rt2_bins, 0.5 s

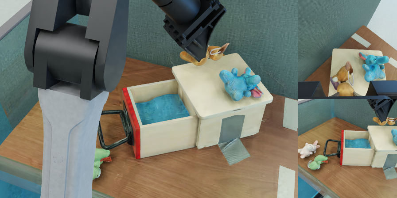R 452 -39 152, 39 -51 -77, -73 -68 8, 23. Camera -181 -201 652, 67 27 -69, 38 -93 0

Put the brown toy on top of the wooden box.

0 129 128 121 128 127 129 93
